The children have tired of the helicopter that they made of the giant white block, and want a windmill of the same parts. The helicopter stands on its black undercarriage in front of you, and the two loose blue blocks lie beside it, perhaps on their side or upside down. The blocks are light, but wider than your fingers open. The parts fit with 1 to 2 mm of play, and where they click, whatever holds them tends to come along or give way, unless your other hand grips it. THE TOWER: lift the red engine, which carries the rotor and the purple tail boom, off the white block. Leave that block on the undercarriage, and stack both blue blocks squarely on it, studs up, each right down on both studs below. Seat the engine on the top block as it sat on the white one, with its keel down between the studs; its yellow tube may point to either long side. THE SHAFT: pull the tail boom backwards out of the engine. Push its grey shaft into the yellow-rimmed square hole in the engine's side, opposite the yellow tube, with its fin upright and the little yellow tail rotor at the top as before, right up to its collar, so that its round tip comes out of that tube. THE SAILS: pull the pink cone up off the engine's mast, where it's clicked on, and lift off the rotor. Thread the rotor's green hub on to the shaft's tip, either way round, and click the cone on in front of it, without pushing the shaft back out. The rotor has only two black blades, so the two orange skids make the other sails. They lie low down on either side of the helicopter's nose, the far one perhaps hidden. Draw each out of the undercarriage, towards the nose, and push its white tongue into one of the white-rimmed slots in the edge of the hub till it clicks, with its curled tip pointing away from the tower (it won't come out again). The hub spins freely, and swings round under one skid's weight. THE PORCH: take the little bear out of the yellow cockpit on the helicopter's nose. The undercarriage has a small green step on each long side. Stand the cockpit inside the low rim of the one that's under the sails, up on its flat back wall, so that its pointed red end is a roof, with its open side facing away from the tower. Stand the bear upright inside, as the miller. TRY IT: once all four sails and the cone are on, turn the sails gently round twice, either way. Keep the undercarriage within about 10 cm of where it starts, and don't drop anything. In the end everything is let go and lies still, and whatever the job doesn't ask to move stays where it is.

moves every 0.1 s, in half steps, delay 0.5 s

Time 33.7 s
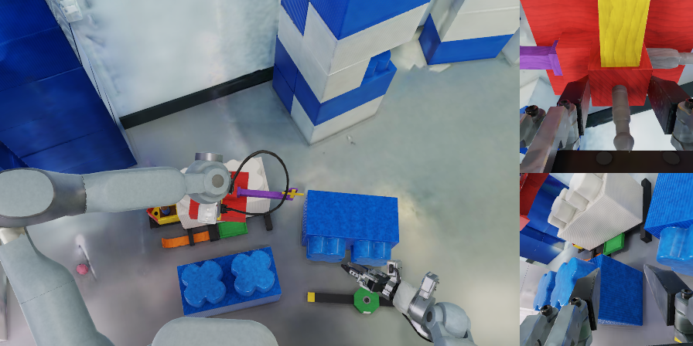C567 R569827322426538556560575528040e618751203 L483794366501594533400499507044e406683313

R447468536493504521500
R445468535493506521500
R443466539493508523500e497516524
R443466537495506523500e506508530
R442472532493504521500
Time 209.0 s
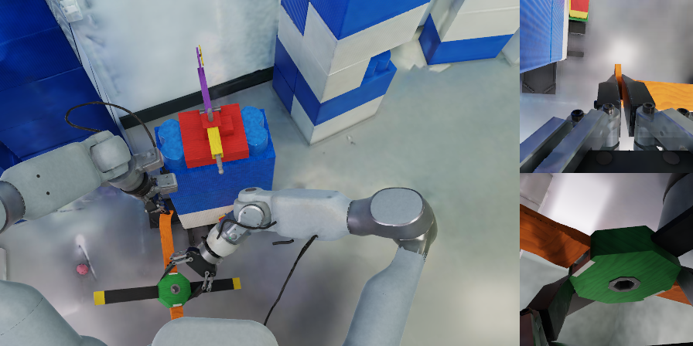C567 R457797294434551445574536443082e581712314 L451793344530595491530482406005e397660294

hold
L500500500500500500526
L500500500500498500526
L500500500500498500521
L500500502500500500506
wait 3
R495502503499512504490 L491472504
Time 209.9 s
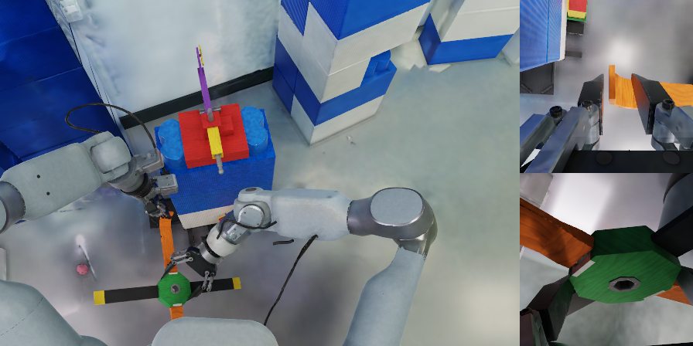C567 R457797294433551445574536443082e582712314 L451793343530595490530481406029e397659293

R488504508499522506490 L484448507
R489504502498530508490 L471446510504494499500
R487504501500534508490 L460460506509490498500
R490502500500534508490 L450498493511484494523
R490496500502532509490 L448530487516480493523e440512444
R495496495501520506490e510488494 L463532480509486496516e462510465
R497496493503516505490e502478500 L472536478507486495500
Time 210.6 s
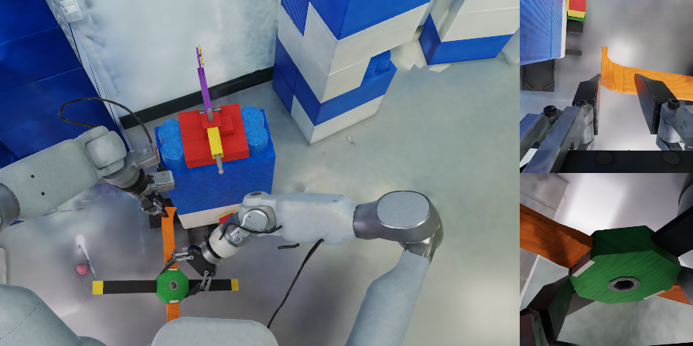C567 R454797297424549457563540434082e586713312 L448786344530595491531482407029e394658289

R501496504507518504490 L466544487512482492500
R501494504507520506490 L458556475510480492500
R503492507509520504490 L458554477511480494500
R505490505509520504490e504482499 L460554479511480496500
R505488505511520504490e498476502 L458556477510480494500
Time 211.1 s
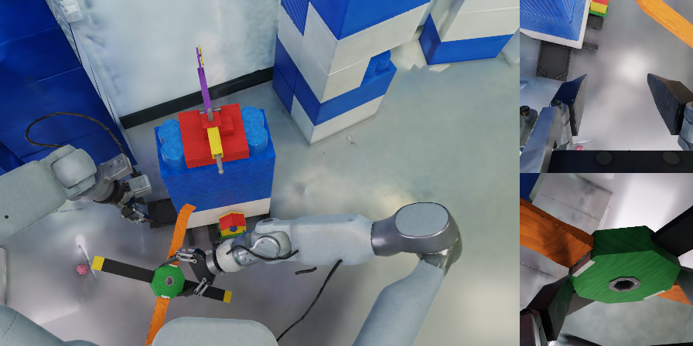C567 R451796300413544480541546421082e594715307 L437790344534594507542492410051e383659278

R510490508514518501490 L460554479510480494500e452552455
R512486509514518501490 L456556478509478496500e454554455
R514484513514520503490 L459554481509478496500
R514484509514518503490e495482503 L459556481509478496500
R519486508514518501490e488476508 L457556481507478495500
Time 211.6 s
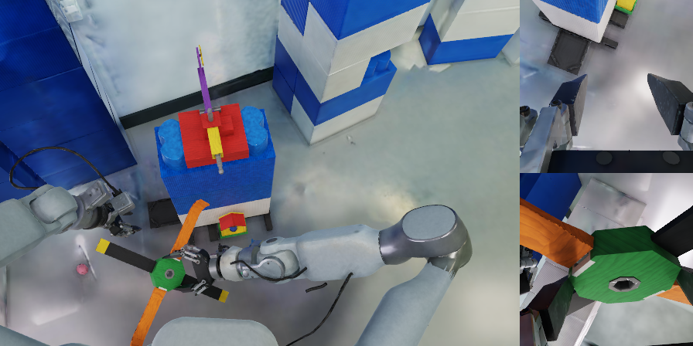C567 R452794306409541504522556420082e597713306 L425805339536590525559499420051e370670267

R520484512516516499490 L456558478507480495500
R512490503508508500490 L472536488504488499500
R513490505508510500490e490486506 L470536487502486498500
R521486517515516499490e488484508 L461544490504482499500
R523482517517516498490 L451560479504478499500
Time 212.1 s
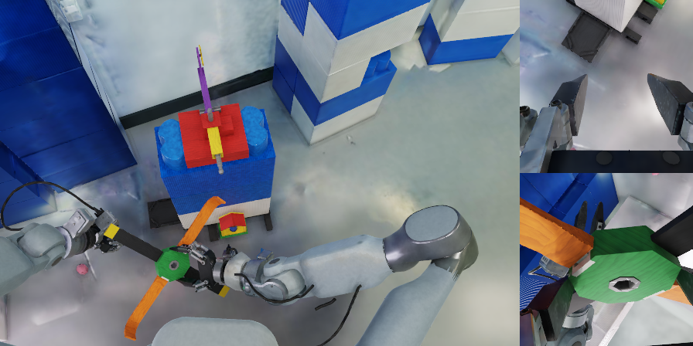C567 R456790311411538525508567426082e597711305 L415818336533586538573503431051e362680260

R513490505509508498490 L470538485502488498500
R515486507510508500490 L470538485502488498500
R523480517515514499490e489490506 L461544492504484499500
R528478520517518498490e486488509 L452562477502480498500
R513486505511508498490 L468536487502488498500
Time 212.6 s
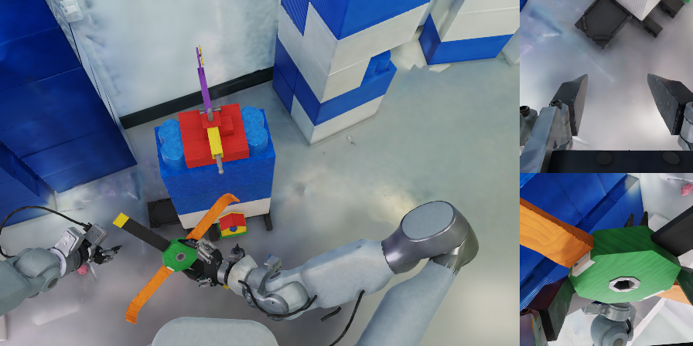C567 R461786316416534541499576435082e596708306 L406829333528583548582505443051e358689256

R516484510510508500490 L468538487500488498500
R526474522516512499490 L459546491502484498500
R533470526519514498490e490486506 L450558483502480498500
R518484510511508498490e479478512 L468534489500488500500
R517478514513506499490 L468536489500488500500
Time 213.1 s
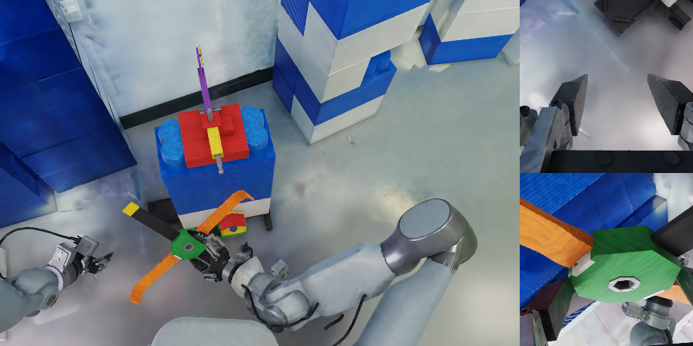C567 R465781321421530554493582444082e594707307 L398839330523582553588505453051e356699252

R527466524518508500490 L461546492502484498500
R536458534522512501490e496476499 L450558483500482498500
R522476519514506501490e484474509 L467534491500488500500
R519472518514502501490 L467532493500488500500
R528458531518504502490 L461544490500486498500
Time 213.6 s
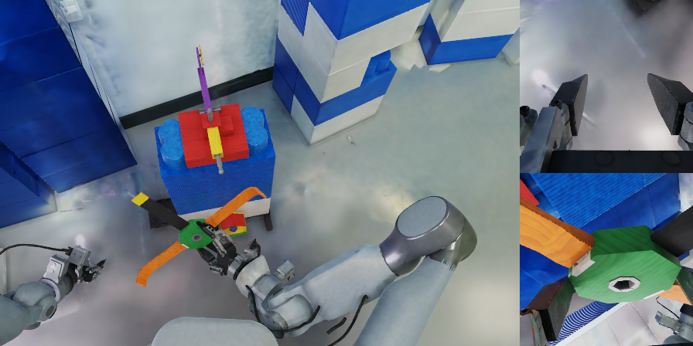C567 R471775327427523564489589456082e593704307 L389849328517581556593505464051e354709246

R534446540524506503490 L452556486500484498500
R521468525514504501490e497472497 L467534493500490500500
R519468525512500503490e495464495 L467534493500490500500
R519452527517496506490 L462540494500488498500
R527450535519498506490 L460546487498486498500
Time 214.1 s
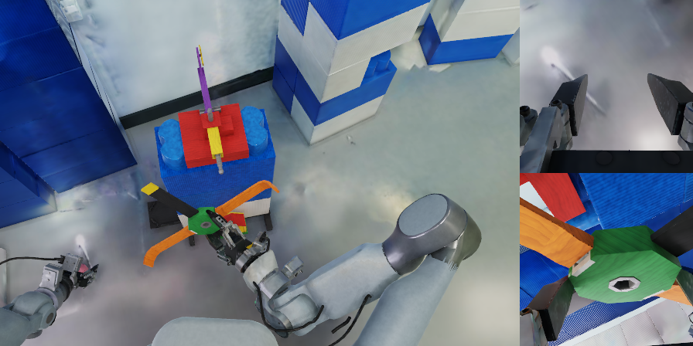C567 R478766334431511572485595471082e594699306 L380860324511580558597503477051e354719240

R523462527513500505490 L465536492498490500500
R516470522511500504490 L473530494500492500500
R511472517509498504490e493474496 L478524495500492500500
R509478514507496504490e490470498 L483520494498494498500
R506482510506496501490 L486516497
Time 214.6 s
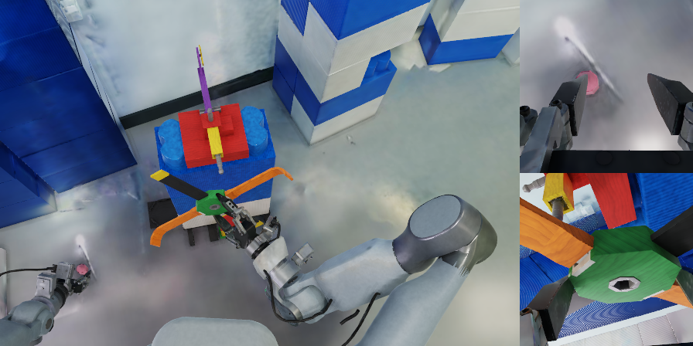C567 R483755341431497572481597485082e596692303 L371871321506581559599502487051e356730234

R506488510504498501490 L486514497500496500500
R507488508504498501490 L491512496
R507488508504498501490 L490512498500496500500
R507488508503500503490 L490512498
R505488507503500503490e489488502 L492510498498496500500
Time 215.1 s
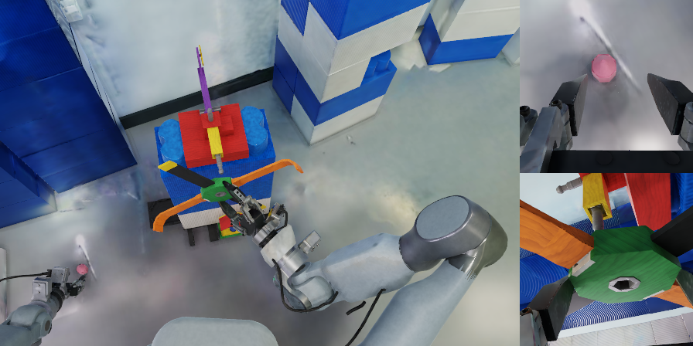C567 R486748345429489570477597492082e597686301 L366877320504581559600501492051e358736231

R503494505e489490504 L496506499
hold
hold
hold
hold
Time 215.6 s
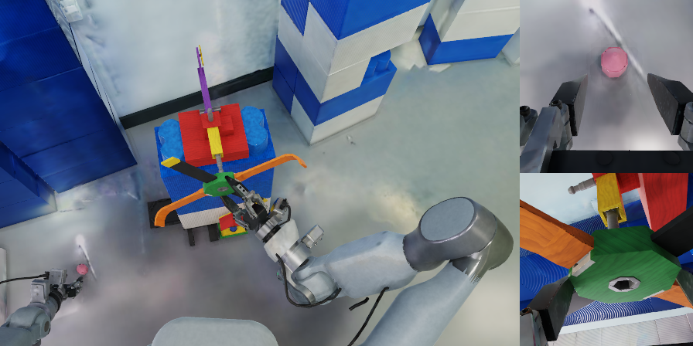C567 R487745347429486569475597494082e597684300 L364879319502581558600501495051e358739230

R499500504 L501524515502500498500
R500500510502498500490 L502546529
R498500518 L503556535
R497502522 L498548538
R497500516 L496528526
R497498516 L495520515
R496500520e484490507 L497520516
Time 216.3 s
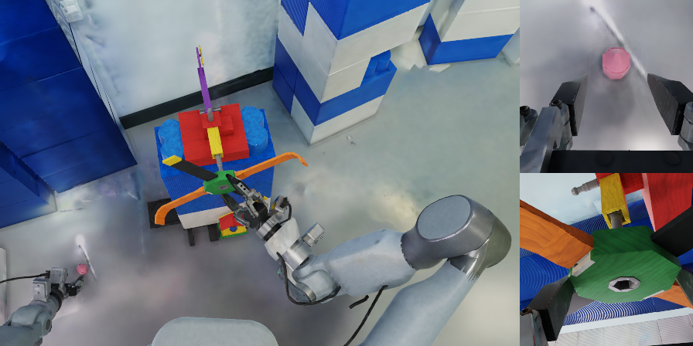C567 R487745348429485569475597494082e596683301 L365884322503581558600500495051e360744230

R493498525e482490508 L502514511500502498467
R492498527 L499504504500502500467
R496500518 L496500499500500502476
R497498516 L500500500500500500489
R495500515 L502500498500502500489
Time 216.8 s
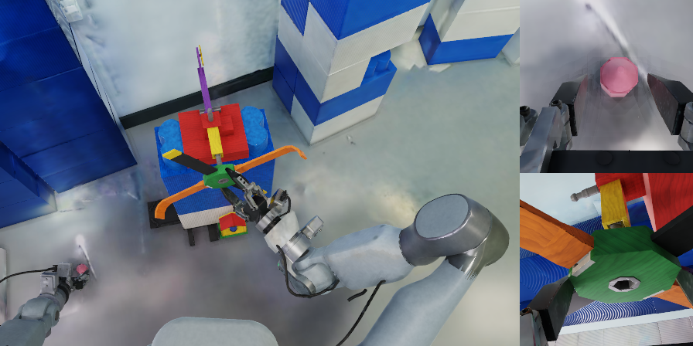C567 R487745353429485568475597494082e594683301 L365892328502581559600501495051e365755232

R494500517 L500500498500502500489
R496500511
R497500512
R497502514
R495502515e486494507
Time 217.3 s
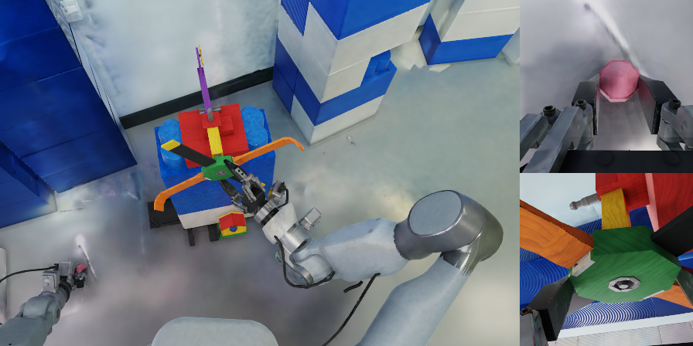C567 R486745357429485568475597495082e592682303 L365893328503581559600500495029e366757233

R496500509e487494505
hold
hold
hold
hold
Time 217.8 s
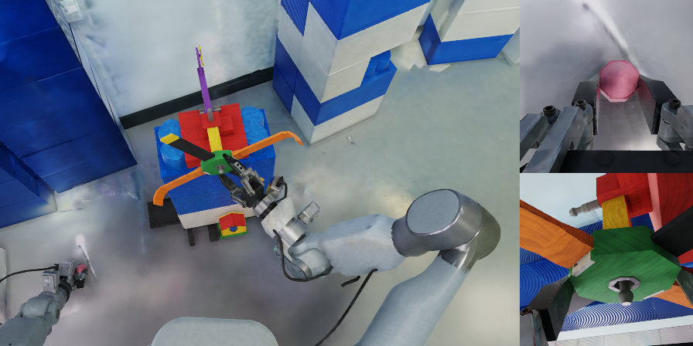C567 R485745361429485568475597495082e591682303 L365893328503581559600500494029e366757233

R502500500500500500520 L502484500
R500500500500500500520 L502468500
R518504483500500500516 L519446508506500501490
R536510465500500500505 L536436512512502503490
R533514468 L541452507510502500490
R531506472494500499500 L544458505510504500490
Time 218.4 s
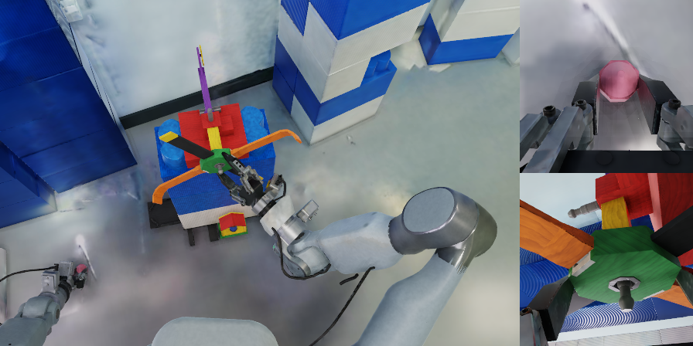C567 R485745361428485568475597495084e590681303 L365892328503581558600501494029e365755232

R533496468494498501500 L549450509512504503490
R540494466491500502500 L559444513513506505490
R525500479494500501500 L543466509510504502490
R517480489484500507460 L555456510512506503490
R517458496475498511460 L568432515517510508490
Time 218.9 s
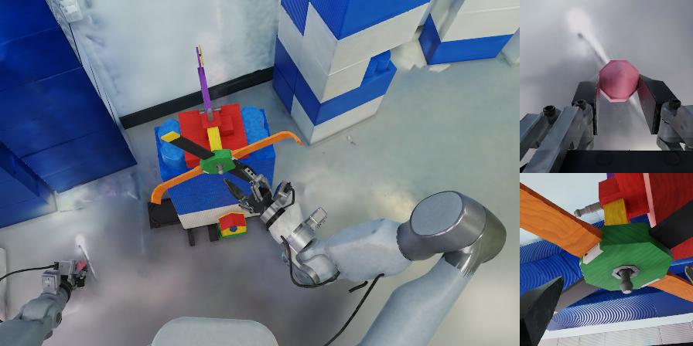C567 R491746356428485568475597495100e594680300 L370880329502577564600504493029e361747230

R514436501470500516460e518424428 L594416518519514508490
R508432510468502518471e512426425 L595416516519516508490
R501442506474500517483 L583428512515514505490
R501452504481500514492 L568442507511512504490e497488493
R499462504481502512500 L560446505511510506490e500492492
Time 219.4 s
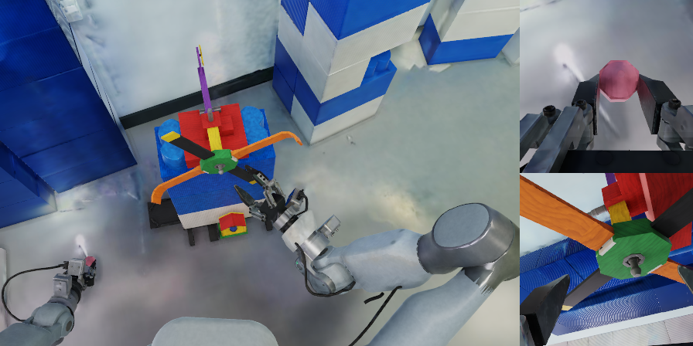C567 R498740352429491570468592479066e600672289 L384865332501568574598512487029e359740229

R498474502488500508500 L538462504507504504490
R496476501488500510500 L540462505508506502490
R501478506481504512500 L545452508513510507490
R497470503481504514500 L556444506513510505490
R494478499490502508500 L539466500508506502490
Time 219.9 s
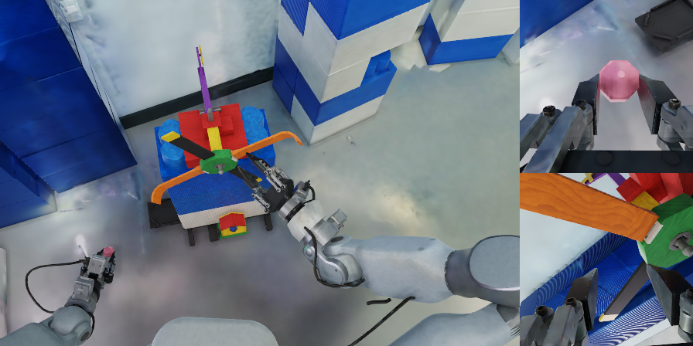C567 R500729355431498573457581462044e604661276 L399851335505559581595521479029e357736230

R494482501488502508500 L539464500509506504490
R497486505481504510500 L545454501513508507490
R495474505481504512500 L557446500513510505490
R494482501488500508500 L537466498508506502490
R494484501488502508500e512504482 L537464498510506502490
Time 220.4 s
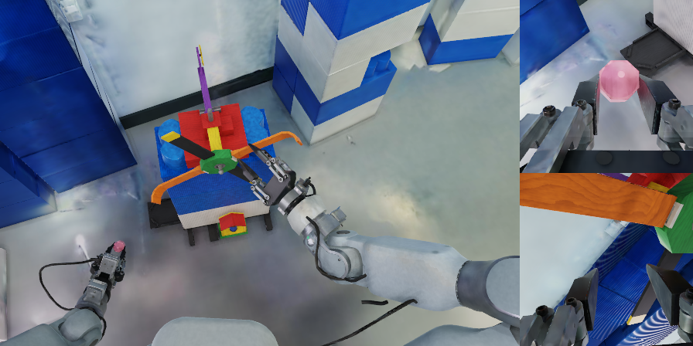C567 R500723356434501575448572453044e605657269 L409841336508552585593526474029e357734230

R498488508481506510500e512504482 L543452499513508505490
R492480507481504512500 L554444497515508505490
R493484505489502506500 L535464497510506502490
R494486507489504506500 L536464495510504502490
R494490511482506508500 L544450497515506505490
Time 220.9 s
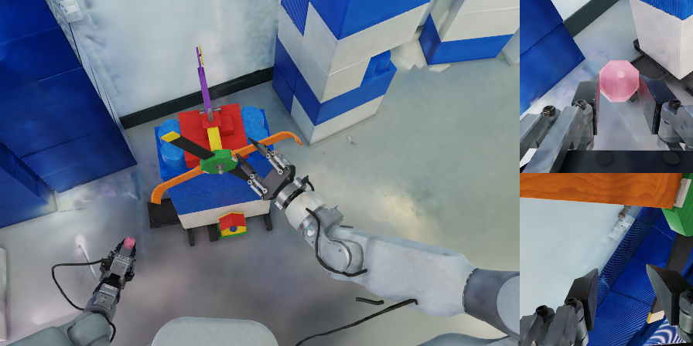C567 R500720359437508577439557445044e606655263 L420829337512542590589536471029e357734229

R491486512480506508500 L554442495518508504490
R492488507487504503500 L533464497512504503490
R492488509487504503500 L533462497512504501490e508518483
R491494512480506506500 L541448499518504502490
R488486518480506506500 L546440498522504503490
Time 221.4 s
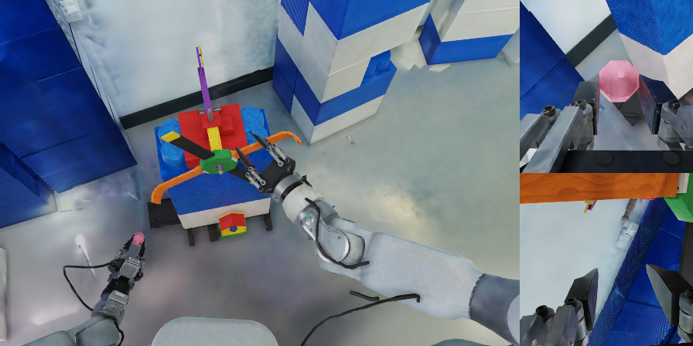C567 R500717361440515579433544440044e607654261 L429819336516533593585543470029e358735228

R490488510489504504500 L531462499512502503490
R489490514487506501500 L531462499512502501490
R488498518479508502500 L541446499520504502490
R483488521481508504500 L548440496522504503490
R491490514489504502500 L529462498514502501490
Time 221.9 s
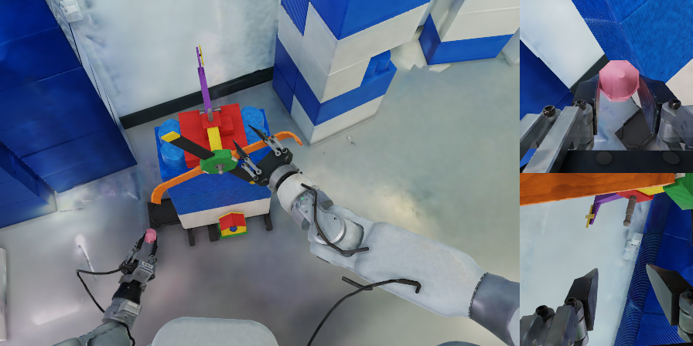C567 R499716364444526579427530438044e605652260 L439807335520519596582550473029e360740225

R488496516487504501500 L529460500515500499490
R487502524479510502500 L539448500520500500490
R480498528479510502500 L547440498522500501490
R486496519488506499500 L529460500515500499490
R487500522486506499500 L528458502513500499490
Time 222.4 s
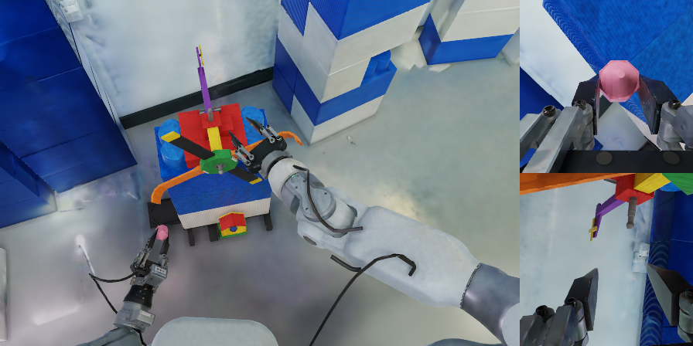C567 R496714369448535578423521440044e601649261 L448796335523507597580556477029e363746222

R484506527480510500500 L538446504518500500490
R480502537479512502500 L546436504523500499490
R486502526487508501500 L528460504515498499490
R488506526487508501500 L525462505515498497490e530538492
R483514529481510502500 L537450508519498498490
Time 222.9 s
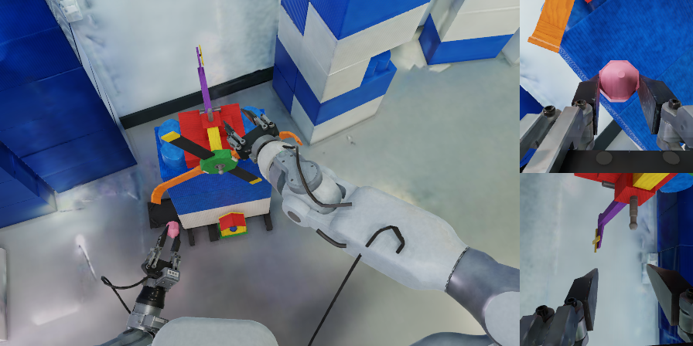C567 R494715375456549575417509445044e593645266 L458784334524491597578560486029e368755219

R479512539479512504500 L545442510519496496490
R488506528487508503500 L527462508513498497490
R488510526489506506500 L528464510513498497490
R485522530482508508500 L537452516515496497490
R482526537477510509500 L547442518518496494490
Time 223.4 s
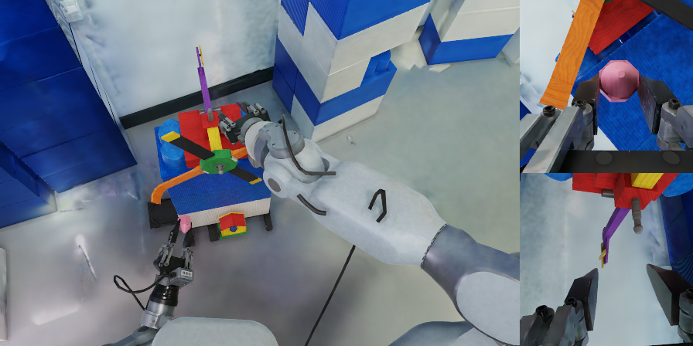C567 R490717382462560570412500452044e585643272 L468771335523475594579561497029e376765219

R488514526487508505500 L528462512511498496490
R491514525488506508500 L527466516509496496490
R487524524483506513500e497530540 L536454522511494494490
R487532532481508514500e498538549 L545444526514496493490
R489522520488506510500 L529464517509498496490
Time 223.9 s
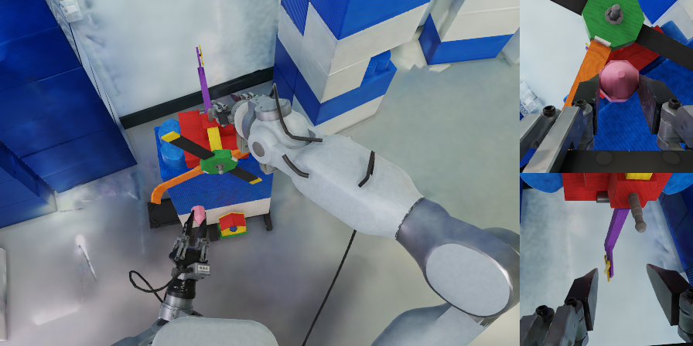C567 R487720389463568564409489459044e579644280 L476760338520463591581559506029e385776221

R489524524486506515500 L528466520510496494490
R486532526481506520500 L533462526510494494490
R494536527484506517500 L532460523508496493490
R493532523486504517500 L516480512
R490530518486502519500 L505494505
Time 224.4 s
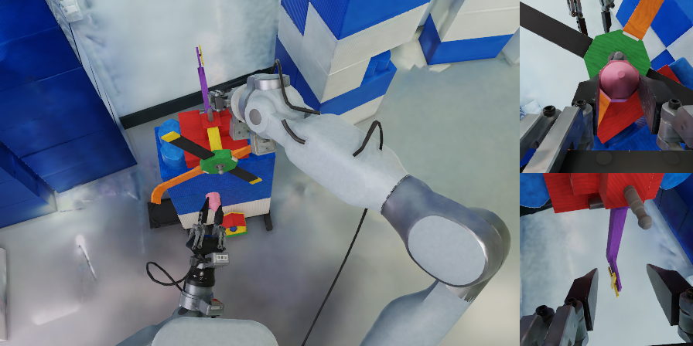C567 R485725395461572558408477467044e576650288 L485751342516454588583555513029e397786227

R494530517486504517500 L500498502
R495524513489504514500
R494518511491502512500e512532519
R496516509494500511500e515530517
R496518507494500511500
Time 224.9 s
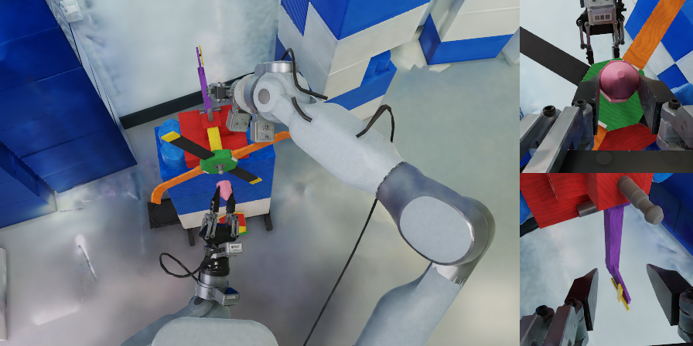C567 R483731401452572550412459475044e577657295 L490745346513450586584551518029e406791231

R495516505494502511500
R497516505494502509500
R497512505494500507500
R498508502497500505500
R498504502
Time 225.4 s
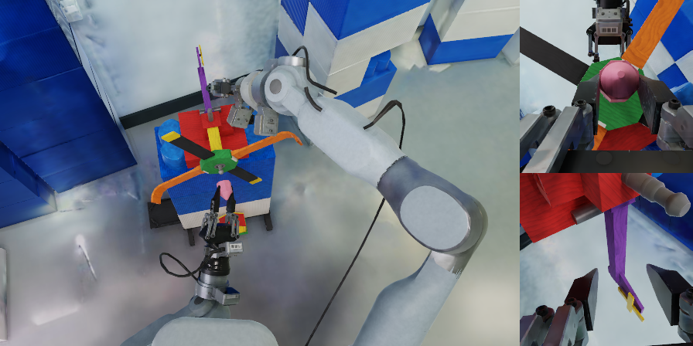C567 R482735404446570546417449480044e579663300 L490745346512450586584551518029e406791232

R497504497
R497504497
R497504497
R497504497
R498502498
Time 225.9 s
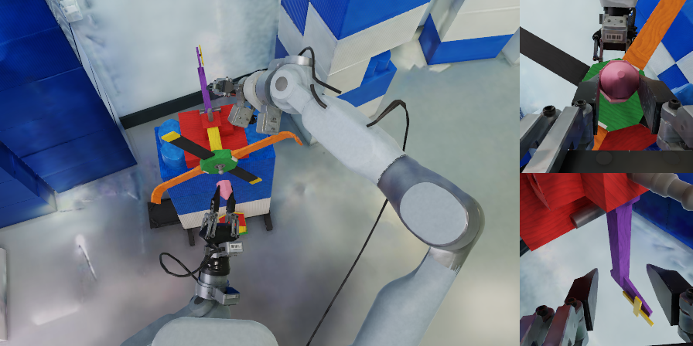C567 R482737405443568545419444482044e579666301 L490744346512450586584551518029e406791232

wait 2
R486516507
R477526513498500500500
R479524512
R487516514
R488514516
R487516514
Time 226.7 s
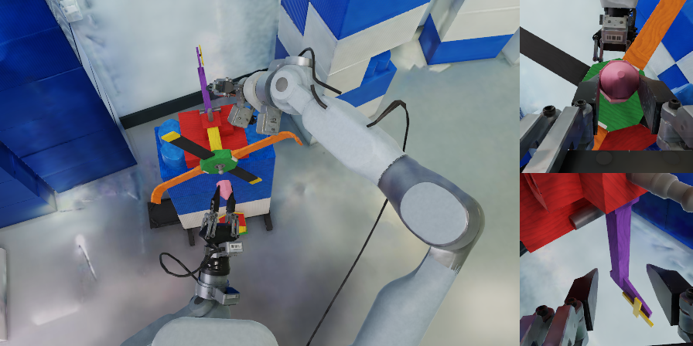C567 R481738405442568545419443482044e579667302 L490744346512450586584551518030e406791232

R489512512e495520513
R494508509e500520510
R492506509
R494506511
R492508510
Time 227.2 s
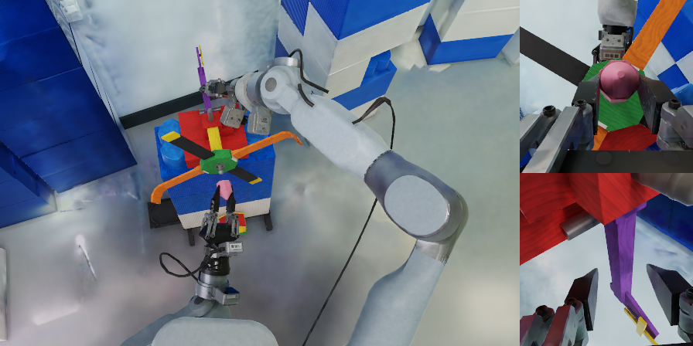C567 R476744408442569544419444483044e575670306 L490744346512450586584551518030e406791232

R494506507
R499502504500500502470
R501498504500500502470e503508503
R501500504500500500479
R502498502500500500493
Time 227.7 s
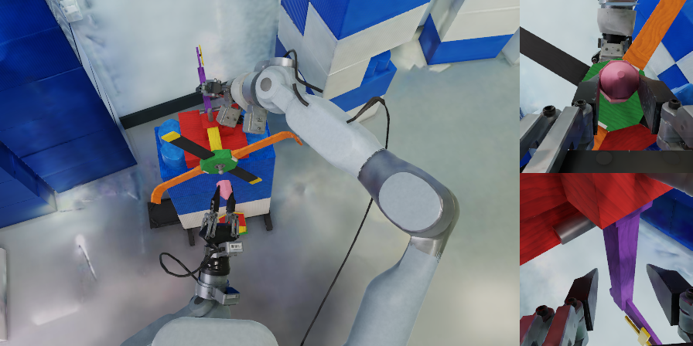C567 R474746410442569544419444483044e574673308 L490744346512450586584551518030e406791232

R502498502500500500493
R502498502500500500493
hold
hold
hold
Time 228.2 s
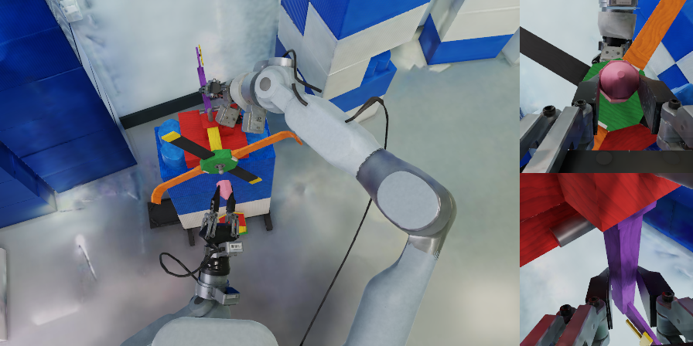C567 R474747410442569543420443483022e573674308 L490744346512450586584551518030e406791232

hold
L498500508
L499502514500498498490
L497502522
L497504524
L495502523
L495502522502498500490
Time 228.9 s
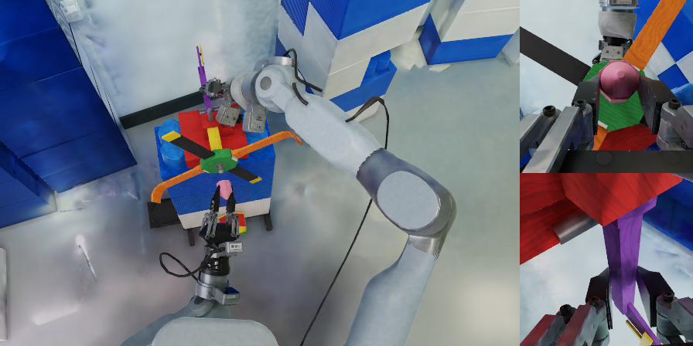C567 R474746410442569543420443483022e573674308 L490744347512450586584551518030e406791232

L495502522
L496504520
L497502512
L497500512
L499500514
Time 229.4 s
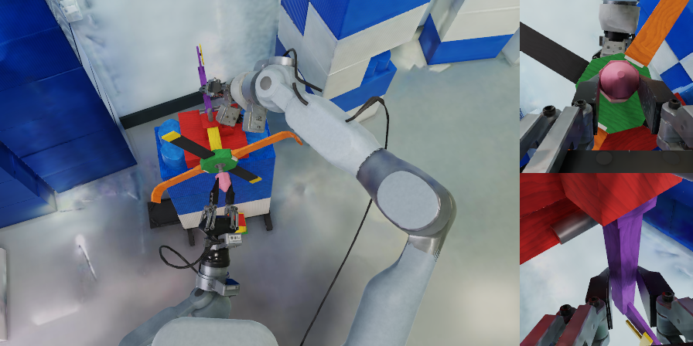C567 R474746410442569543420443483022e573674308 L489744352511449586584550519030e407792235

L497500512
L497500512
L495500515
L496500511
L499500506
